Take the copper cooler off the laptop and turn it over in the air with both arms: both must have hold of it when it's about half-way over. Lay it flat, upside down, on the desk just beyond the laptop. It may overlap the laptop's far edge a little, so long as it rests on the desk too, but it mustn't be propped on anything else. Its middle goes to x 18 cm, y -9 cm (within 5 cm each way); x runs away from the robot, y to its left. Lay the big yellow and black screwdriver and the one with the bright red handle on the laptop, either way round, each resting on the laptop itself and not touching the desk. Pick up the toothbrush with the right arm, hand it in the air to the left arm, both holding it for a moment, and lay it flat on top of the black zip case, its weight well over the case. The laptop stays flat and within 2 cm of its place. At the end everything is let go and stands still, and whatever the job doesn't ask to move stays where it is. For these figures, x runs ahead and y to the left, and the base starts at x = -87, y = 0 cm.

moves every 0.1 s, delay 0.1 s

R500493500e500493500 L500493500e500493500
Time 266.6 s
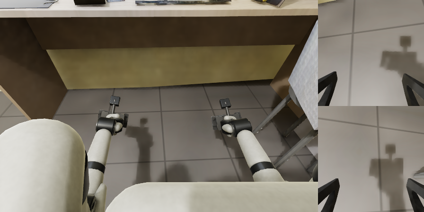C546 R586661382513569571598478504089e577603266 L446658383488566574598520498089e457603266

R499484502e500486501 L503485501e501486500
R499478502e500480501 L502479501e501480500
R499477501e500478501 L502478500e501478500
R499477501e500478500 L502478500e501478500
R499477500e500478500 L502478500e500478500
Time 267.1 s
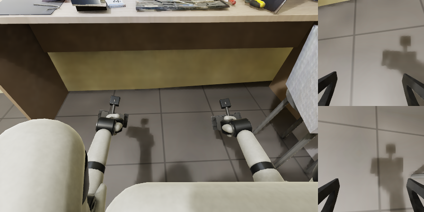C546 R587655379513569571598478503089e577598263 L446651381488566574598520498089e457598263

R499477501e500478500 L502479500e500478500
R499478501e500478500 L501478500e501478500
R500478501e500478500 L501478501e501478500
R500477500e500478500 L502478500e501478500
R500477500e500478500 L502478500e500478500
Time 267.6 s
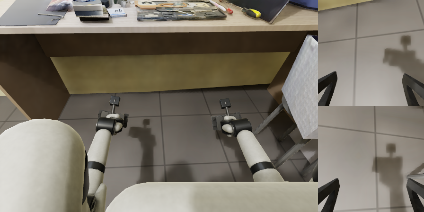C546 R587657379513569571598478504089e578600264 L447653381488566574598520499089e458600263

R500477500e500478500 L502477501e500478500
R500478501e500478500 L501478501e501479500
R500477501e500478501 L501477501e501478500
R499477501e500478500 L502477501e500478500
R499477500e500478500 L502477500e500478500
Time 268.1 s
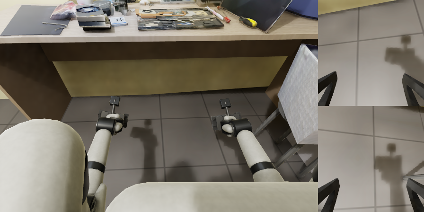C545 R583656383512569571597478505089e575600268 L442653383487566574598520499089e455599266

R500478500e500478500 L502477501e501478500
R500477501e500478500 L501478500e501478500
R500477501e500478501 L502478500e500478500
R499478500e500478500 L502478500e500478500
R499478500e500478500 L501478500e501478500
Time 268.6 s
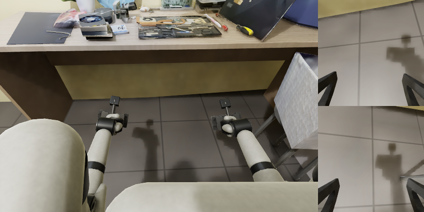C546 R584660381514569571598478503089e573603266 L443656384488566574598520498089e454603267

R500478500e500478500 L501478500e501478500
R500477501e500478500 L502479500e501478500
R499477501e500478500 L502479500e500478500
R499477501e500478500 L502478500e500478500
R500478500e500478500 L501477501e501478500
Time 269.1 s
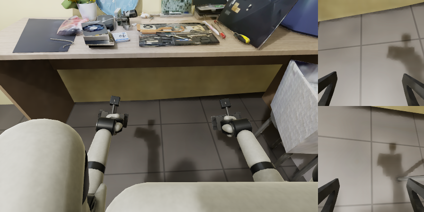C545 R584657384513569571598478504089e574601268 L443654385487566574598520499089e455600267

R500478500e500478500 L501478501e501478500
R499478500e500478500 L502478500e501478500
R500477501e500478500 L502477501e500478500
R500477501e500478500 L502477501e500478500
R499477501e500478500 L502478501e501479500
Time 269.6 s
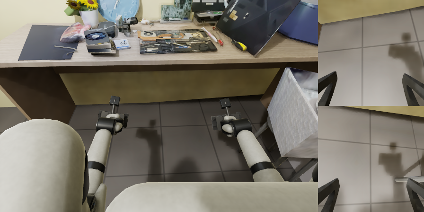C546 R584658384513569571598478504089e574601268 L443654385487566574598520499089e455601268

R500478500e500478500 L501477501e501478500
R500478500e500478500 L502477501e500478500
R499478500e500478500 L502477500e500478500
R500477501e500478500 L501477501e500478500
R500477501e500478500 L501478501e501478500
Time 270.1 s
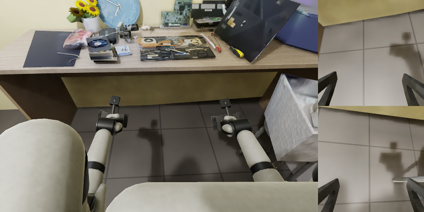C545 R581654381513569571598478504089e572597265 L440650382487566574598520499089e452597264

R499477501e500478500 L502478501e501478500
R500478500e500478500 L502477501e501478500
R500478500e500478500 L501477501e500478500
R499478500e500478500 L502477500e500478500
R499484501e500485500 L502484501e500485500
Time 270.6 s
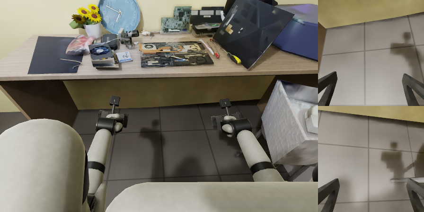C546 R585658381513569571598478503089e575602265 L444655383488566574598520498089e455602266

R500491501e500492500 L501491501e501492500
R500497501e500497500 L501497500e501497500
Re500499500 L502499500e501499500
Re500499500 L502500500e501499500
L502499500
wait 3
R493498497499497499500 L500497497501502499500
R486497493498495498500 L499495494502503498500
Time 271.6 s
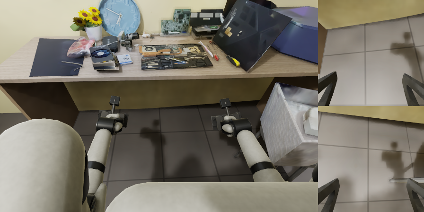C546 R585661383512569572597478505089e578605266 L445657384488565575598520498089e455605264

R467496484495487495500 L498493484503507497500
R454498475492481493500 L495492476504509495500
R447499469491477491500 L493489468505513494500
R450497469491477490500 L493487463506516492500
R450495471490476490500 L494486460506517492500
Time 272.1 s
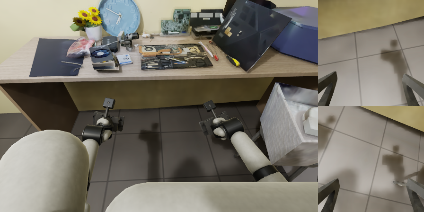C546 R561660372498576565588470538089e583602265 L444650374509558581598511481089e448605250

R452492475491475489500 L494487459506517492500
R454488479493475489500 L498487460507518491500
R455490479492476489500 L496487461507518491500
R456491478492476490500 L497487461506517492500
R455489480492476490500 L497486462506517492500
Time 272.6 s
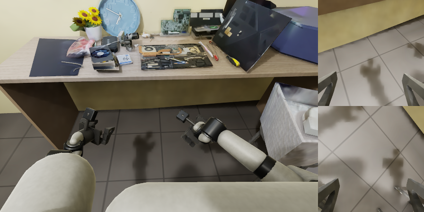C546 R534657358485587547557468576089e589593273 L441641355541543580589501454089e440601231

R459491480492476489500 L498485462507518491500
R457491481492476489500 L496485463507518491500
R450487483493476491500 L493487462506516491500
R449487483494476491500 L495486463507516491500
R448488481493476491500 L494485463507516491500
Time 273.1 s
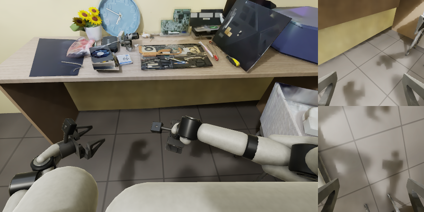C546 R512655345486596526514476596089e582580290 L441632338570523567569497428089e438598223

R446488480493476491500 L493485464506516492500
R444487481493476491500 L494484467506515493500
R441487479493475492500 L494485470506513493500
R444487480494477494500 L495489474505511494500
R449488481495480495500 L495490477504509495500
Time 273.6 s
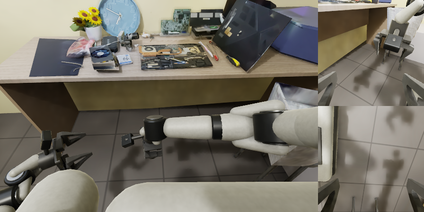C546 R487652333495600506472492596089e562569302 L438625322587506549549498413089e436596221

R460491484496484495500 L496491482503507496500
R466493486497487496500 L495492486503506497500e486488498
R477495491498491498500 L497495490502504498500e484485498
R484496494499494499500 L499499492500503500500
R493498497500497499500 L500501495
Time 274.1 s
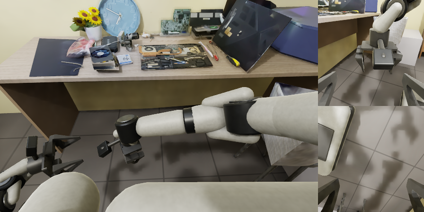C546 R473649327500600500455500589089e548564305 L437621316591500541541501409089e433593221

R498500499 L500501497
hold
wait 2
R499493499e499492500 L500493499e500492500
R499485499e500485500 L501486499e500485500
R499480499e500481499 L500482499e502480501
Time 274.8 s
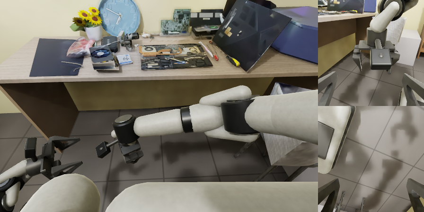C546 R473648328501600501454500589089e547561305 L437620315592500540540500408089e433591220

R498477498e500478498 L500478501e502477503
R498477497e500478499 L500476502e501476502
R498478498e500479499 L500478501e502477503
R499478498e500478498 L500477501e502476503
R499477499e500477499 L500476502e502476503
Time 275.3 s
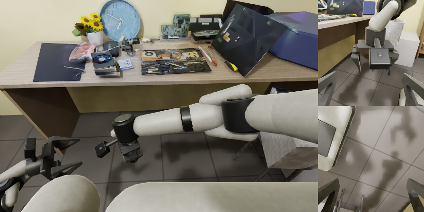C546 R471646328501600501454500589089e545560305 L435618316592500540540500408089e430590221

R499479499e500479498 L500479501e502477503
R499478499e500478498 L499478501e503475504
R499478498e500478498 L500477502e502476503
R498477498e500477499 L500476501e501477502
R499478498e500479499 L500478501e501478503
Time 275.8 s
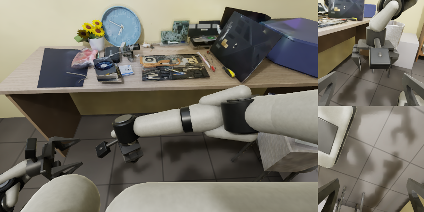C545 R468645331501600501454500589089e541558307 L432617318592500540540500408089e427588223

R499477498e500478498 L499478501e502476503
R498477498e500478499 L500477502e501476502
R499479499e500479499 L500479501e502477503
R500478499e500478498 L500477501e502475503
R500477499e500477499 L500476501e502476502
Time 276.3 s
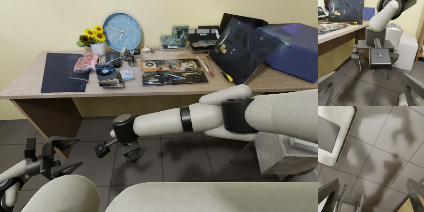C546 R468644331501600501454500589089e541557308 L432616319592500539539500408089e426587224

R500479499e500479498 L500479501e502477503
R499478498e500478498 L500478501e503475504
R500478498e500478498 L500477502e502476503
R499477499e500477499 L500476501e501477502
R499479499e500479499 L499478501e501478503
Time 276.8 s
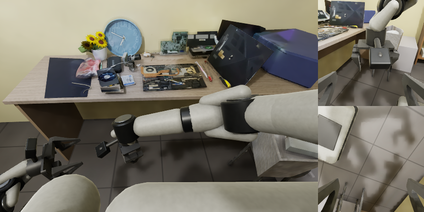C545 R470642330501600501454499589089e544556307 L434614318592500540540500408089e429586223

R499478499e500478498 L500477501e502476503
R499477498e500478499 L500477501e501476502
R499478499e500479499 L500479501e502477503
R499478498e500478498 L499477501e502476503
R499478498e500478499 L500476502e502476503
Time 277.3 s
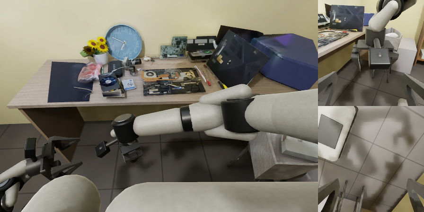C547 R474647322501600501455500589089e547561299 L438619310592500539539500408089e432591215

R500479498e500479498 L500479501e502477503
R499478498e500478498 L500478501e503475504
R499477499e500478498 L500477502e502476503
R500477499e500478499 L499476501e501477502
R500479499e500479499 L499478501e501478502
